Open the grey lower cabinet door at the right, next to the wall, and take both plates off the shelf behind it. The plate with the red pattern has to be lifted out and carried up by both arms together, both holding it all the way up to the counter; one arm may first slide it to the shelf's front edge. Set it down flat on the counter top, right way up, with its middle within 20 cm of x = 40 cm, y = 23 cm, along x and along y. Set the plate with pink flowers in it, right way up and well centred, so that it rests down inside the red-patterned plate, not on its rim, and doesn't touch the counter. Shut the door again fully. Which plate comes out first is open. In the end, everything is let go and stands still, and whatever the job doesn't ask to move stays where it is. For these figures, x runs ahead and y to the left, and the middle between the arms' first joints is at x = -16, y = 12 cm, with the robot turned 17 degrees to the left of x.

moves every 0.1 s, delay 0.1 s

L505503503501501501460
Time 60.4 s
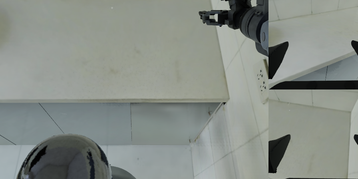C563 R556644389479558578597503524099e567593240 L362682334540525588591500459098e364703194

L510505505501502502460
L520510510502504503460e499484493
L526514515504505505460e497481493
L521514510501504503460
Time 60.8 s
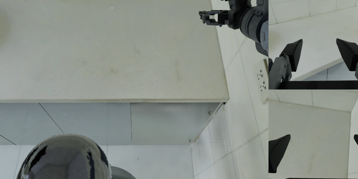C563 R556644389479558578597503524099e567593240 L367685337542524588590505456051e363701193

L522512509501505503468
L526514513503505505483
L532516515504506505494
L533515514504507505500e492497506
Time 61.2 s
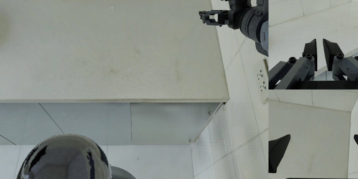C563 R556644389479558578597503524099e567593240 L376691342546523586586512450013e362699194

L533516514504506506500e490496507
L532517513504506506500
L534516512504507505500
L532516512504506505500
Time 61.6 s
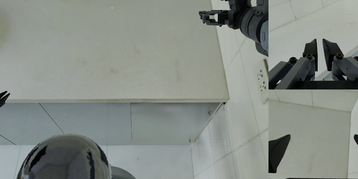C563 R556644389479558578597503524099e567593240 L389698347551522583580522444013e358699197

L532516511504506505500
L533516509505506505500
L533516509505506505500
L534516508505506505500
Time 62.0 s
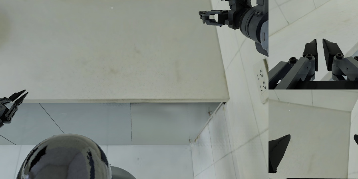C563 R556644389479558578597503524099e567593240 L401704352556520580573533440013e353698202

L533516507505505506500
L534517505505505506500
L534516505506506506500
L534516503506506505500
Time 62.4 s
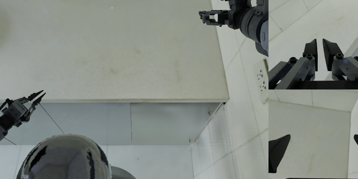C563 R556644389479558578597503524099e567593240 L414712355560519578565544439013e347696209

L533517501506505505500
L534517500506504506500
L534516498507504506500
L535516496507505506500
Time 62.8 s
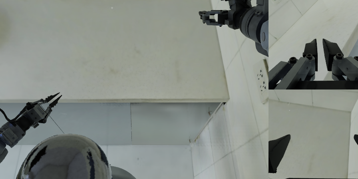C563 R556644389479558578597503524099e567593240 L427719355563517576557556440013e341694219

L534517496507504506500
L534516495507503506500
L534516493507503506500
L534516493508504506500
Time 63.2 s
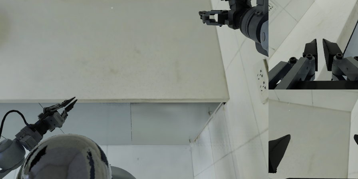C563 R556644389479558578597503524099e567593240 L441726354565515575549568445013e336694231

L533516493508503506500
L531516495509501507500
L531514495509501506500
L531515496509501506500
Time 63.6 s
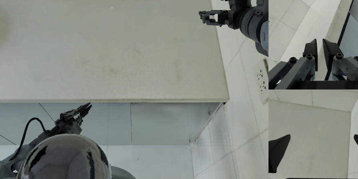C563 R556644389479558578597503524099e567593240 L454732350566511574539580454013e339706237

L532516497510501507500
L528514498508500505500
L528514499509500505500
L531514500511500507500
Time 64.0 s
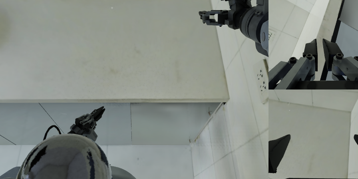C563 R556644389479558578597503524099e567593240 L467737349566505575531589466013e349722236

L524512501508499505500
L524512503509499505500
L529512504513499507500
L522512503508499505500
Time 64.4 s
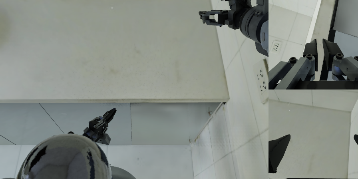C563 R556644389479558578597503524099e567593240 L479741349565498576523596482013e359734237

L520511505507499505500
L522508506510499506500
L521509505509499505500
L511508504505499503500
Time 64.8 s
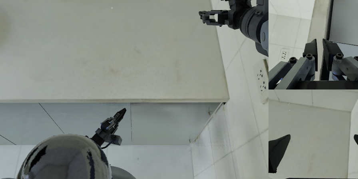C563 R556644389479558578597503524099e567593240 L488744350564493576516599496013e368742240

L510506504504499502500
L511504504505499502500
L511505503504500502500
L508505503504500502500
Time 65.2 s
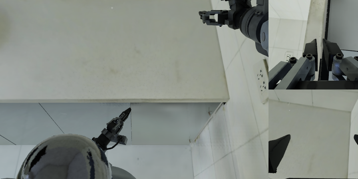C563 R556644389479558578597503524099e567593240 L493746352564489576513599503013e373745241

L506503503503499502500
L505503502502499501500
L505502502502500501500
L505502502502500501500
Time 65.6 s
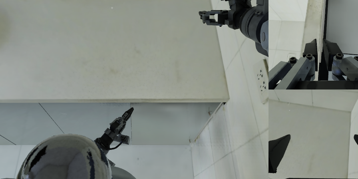C563 R556644389479558578597503524099e567593240 L495746353564487576511599507013e375747243

L505502502502500501500
L505502502502500501500
L503501501
hold
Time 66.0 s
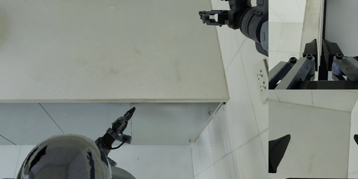C563 R556644389479558578597503524099e567593240 L497747353564486576509599510013e377748244

hold
hold
L501501502
L502501504
L503501505
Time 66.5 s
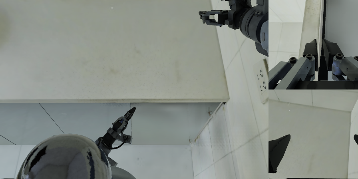C563 R556644389479558578597503524099e567593240 L497747354564486576509599510013e377748244

L502501504
L502503503
L503503504
L503502505
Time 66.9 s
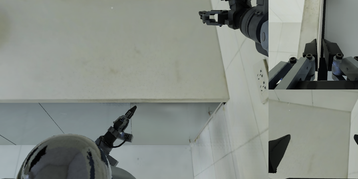C563 R556644389479558578597503524099e567593240 L498748355564486576509599511013e378749245

L502502504
L502502504500500501500
L503502504
L503501505
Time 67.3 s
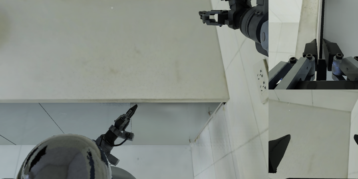C563 R556644389479558578597503524099e567593240 L499748357564486576509599511013e380750246

L503502504
L503502504
L503502504
L503501504
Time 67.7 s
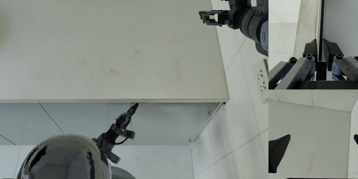C563 R556644389479558578597503524099e567593240 L500748358564486576509599511013e381751248

L502501503
L502500505
L503500505
L503500505
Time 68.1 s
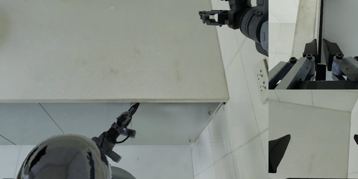C563 R556644389479558578597503524099e567593240 L501748360564486576508599511013e382751249

L502500504
L502500504
L502500505
L502499505
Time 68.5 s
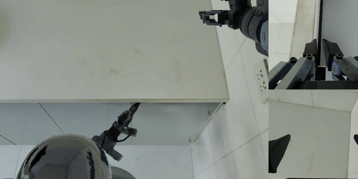C563 R556644389479558578597503524099e567593240 L502749361564486576508599511013e383752250

L502499505
L502499506
L500500500
L500500500500500500500
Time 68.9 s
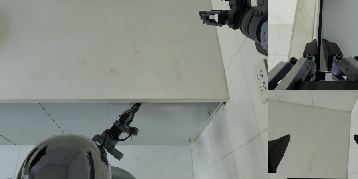C563 R556644389479558578597503524099e567593240 L504749362565486575509599511012e385752251

hold
hold
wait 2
L500500501500500500488
L499500501500500500488
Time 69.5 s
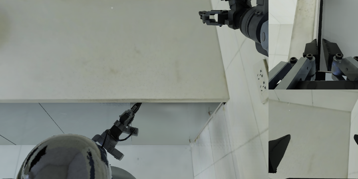C563 R556644389479558578597503524099e567593240 L504749362565486575509599511009e385752251

L499500500500500500495
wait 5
L500500498
L500500496
L501500490
L502500484500501500496
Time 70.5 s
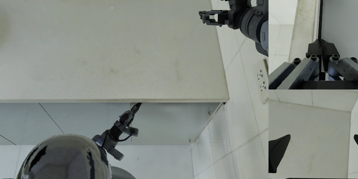C563 R556644389479558578597503524099e567593240 L504749361565486575509599511005e384752250

L504500478500504500496
L505500476500506500496
L504500481500505500496
L505500484500504500496
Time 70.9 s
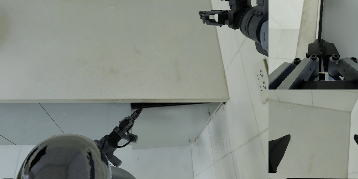C563 R556644389479558578597503524099e567593240 L505749353568486572509599510005e381751247

L505500485500505500496
L505500485500505500496
L505500487500504499496
L505500489500503499496
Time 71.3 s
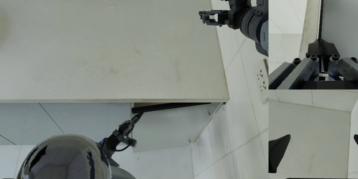C563 R556644389479558578597503524099e567593240 L505749348572486568510599510005e378749247

L504500491
L504500491499503500496
L504500491500503500496
L504500492500503500496
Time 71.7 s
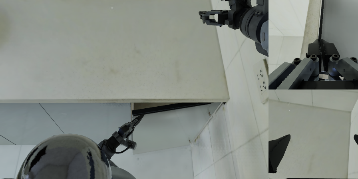C563 R556644389479558578597503524099e567593240 L506749346574486566511599510005e377749246

L504500492
L504500493
L504500495
L503500496
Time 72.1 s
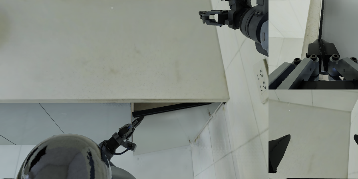C563 R556644389479558578597503524099e567593240 L506749344575486565511599509005e376748246

L503500496
L503500496
L503500496
L503500497
L503500497
L503500498
R500500500500500500467 L503500498500502500514
R500500500500500500467 L502500498500502500514
R500500500500500500476 L500500500500500500511
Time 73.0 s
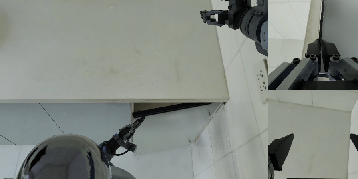C563 R556644389479558578597503524081e567593240 L507748343576486563511599509011e376748246

R500500500500500500493 L499500502
hold
hold
hold
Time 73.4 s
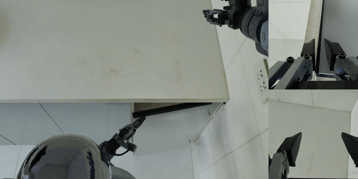C563 R556644389479558578597503524066e567593240 L507748343576486564511599509017e376748246

hold
L496500499499501501500
L492501496499502501500
Re485492501 L482501494499505502500
Re481489502 L476503492498508503500
R502502500 L468505497498509504500
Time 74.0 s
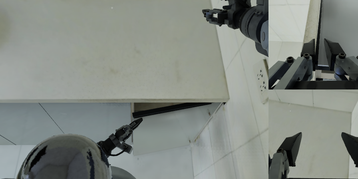C563 R555643389478558579597503524066e565592240 L503750341580489559509599506017e370744247

L466505501498510503500
L476504503500506502500
Re481490503 L483507512500506503500
Re478489503 L483511517498510504500
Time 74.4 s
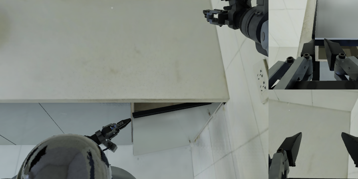C563 R555644389479558578597503524066e563591240 L492752341587493549506600503017e359736251

L486513531499509505500
L498514533499508504500
L514510525499506502500
Re484493503 L523509517499504502500
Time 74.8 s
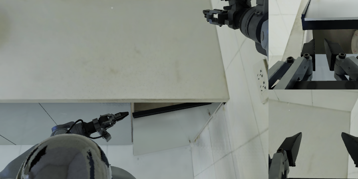C563 R556644389479558578597503524066e558589241 L490755352593498537501600501017e359737261

Re483492503 L531507504499505501500
L532505500500505501500
L528504490499505500500
L522503482499506500500
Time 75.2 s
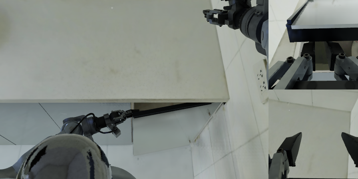C563 R556644389479558578597503524066e555587242 L503757353595500530500600500017e367742268

L517504473500507501500e497497506
Re490496502 L515502469500507500500e494495505
Re491496502 L514501466500507500500
L516501465500507501500
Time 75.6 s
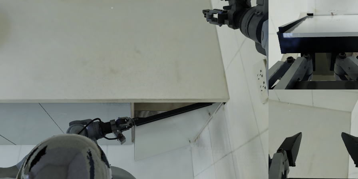C563 R555644389479558578597503524066e554587242 L509758343598500521500600500017e368742270

L511501474500506501500
L513501474500506500500
L516502471500506500500
L517500471499506500500e500498508
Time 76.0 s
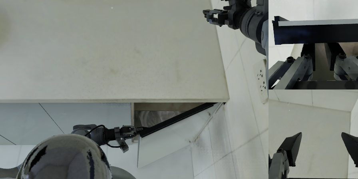C563 R556644389479558578597503524066e553586242 L514759332599501513499600501017e368743270

L520502472499507501500e503499513
L523502474500508501500
L523502477500507501500
L526504480500506501500
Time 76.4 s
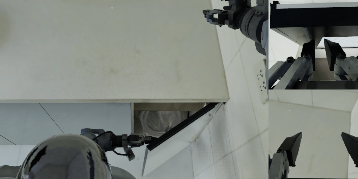C563 R556644389479558578597503524066e553586242 L523759321600502503498600500017e371744274

L530504483500506501500
L530503484500506501500e518505519
L531503488500505501500e520504521
L533503494500504502500
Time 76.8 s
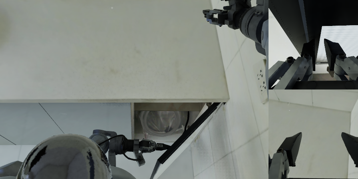C563 R556644389479558578597503524066e553586243 L535760313600503495497600501017e379747279

L532502496500503501500
L532502497500503501500
L534505499499502502500
L531502500499502501500e525500522
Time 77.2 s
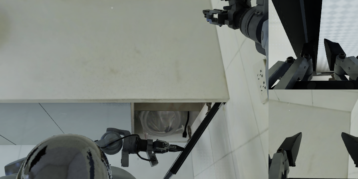C563 R556644389479558578597503524066e553586243 L548760312599504490496600501017e391749285

L531503500e524497524
L533504503501501501500
L526503501
L526504502500501501500
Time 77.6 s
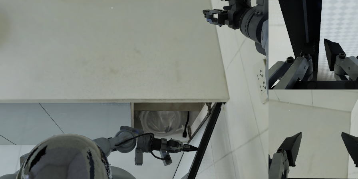C563 R556644389479558578597503524066e553586243 L562759312599504488496600501017e402749292

L530505504e528496516
L521502501e518494516
L516504501
L519505502
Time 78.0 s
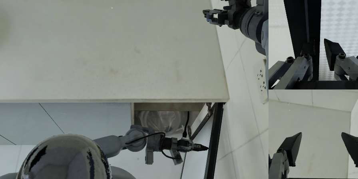C563 R556644389479558578597503524066e553586243 L571760312599505488495600501017e411748296

R499505497499499499500 L522501500
R498511493498498498500 L518502501
R495521487497496496500 L509504502e508495509
R493527483496495494500 L501504502e500494510
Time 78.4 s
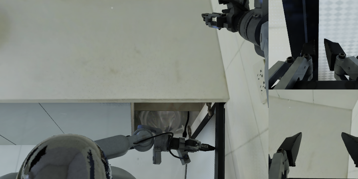C563 R555647387478560577596501526066e553586242 L579760312599505488495600501017e418748298

R494521486496496496500 L498505502
R494521487496496496500 L488506504500498502500
R495526484496495495500 L478506505500496503500
R493531481495494495500 L473506505499496503500
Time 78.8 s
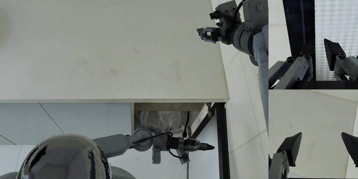C563 R552657381478566571594496533066e552586241 L576762314599507490493600501017e416747300

R495520487497497497500 L484500501
R495520488497497496500 L481501503500497502500
R495525485497495494500 L472505505500496504500e471497498
R493531482496494494500e508503498 L465507506499495504500e466496496
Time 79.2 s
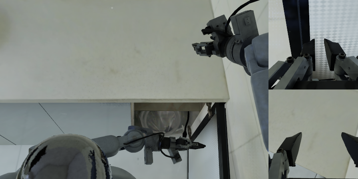C563 R550667376478572566592492539066e552586241 L567764316599511494489599500017e407747298

R496520488497496497500e509504498 L479502502500497502500
R494520489497496497500 L480501500500498502500
R494526485496495495500 L472504503500496503500
R492533482495494494500 L465508507500495504500
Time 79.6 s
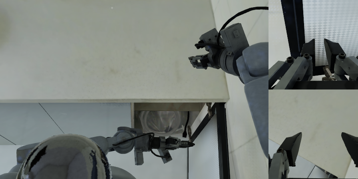C563 R548677370478576561588488546066e553587240 L557766319599516500484599500017e396746297

R496521489497496496500 L479503502500497502500
R496521489497497496500e505502502 L479501503499497502500
R496526486497495495500e506502503 L471504504499496503500
R491533482495493495500 L465507508500495504500
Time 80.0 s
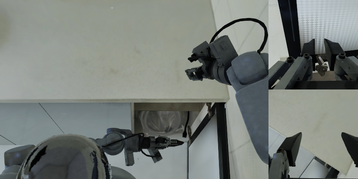C563 R546687364480581556584484552066e553587242 L546768321598520505480598499017e387744294

R495521489497496497500 L479503503500497502500
R495521490497496497500 L480504503500497502500e485498487
R495527487497495495500 L473508506499495503500
R493534483496494494500 L467511508499494504500
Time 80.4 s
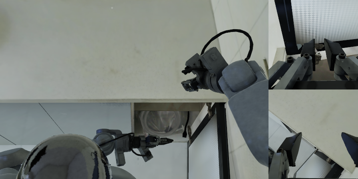C563 R544698359481585550579483559066e554586245 L535771324596524511476597498017e378742290

R495522489497496496500 L480505504499496503500
R495522490498495496500 L481508505499496503500
R496527489498494494500e505502513 L476512508498494503500
R493534484496493495500 L469518511498492505500
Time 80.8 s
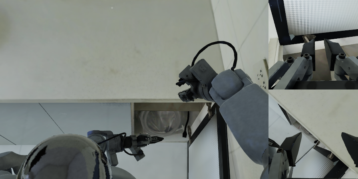C563 R542709354484588545573480565066e554586249 L525774327594529517472596495017e371739286

R494522490498495497500 L482510506499495503500
R495522491498496497500 L482510506499496503500
R495528491498494495500 L476514509498494504500
R494535487497492494500 L470520512498492505500e488497482
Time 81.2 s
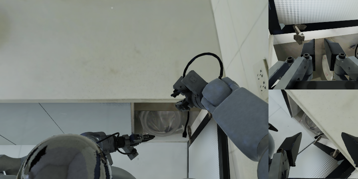C563 R541719350486590541566478571066e555587256 L516780331591534524467594490017e366737282

R495523491498495497500 L482512506499495503500e494500486
R495523492499495497500 L481512506498495503500
R496529494500493495500 L475514510498493504500
R493536489498493495500 L470519512498492506500
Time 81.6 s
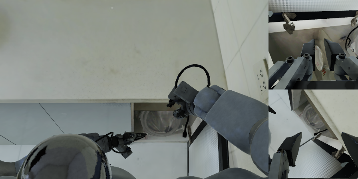C563 R539730347489592538558475577066e556588266 L507786336586540531463592485017e362736278

R495523493499495497500 L482511506499496503500
R495523495500495497500 L483510506499496503500
R495530498501493496500 L477514508498494504500
R493537494500492495500 L472518509498493505500e494497487
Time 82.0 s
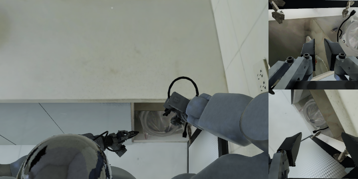C563 R538742345492593537550472582066e556591278 L499791340581545537459589481017e359734275

R495524496500495497500 L483511506499496503500e497500489
R495524498501494497500 L489508503499497502500
R496530504504492496500 L489507504499497502500
R495537501503492496500 L487509504499497502500
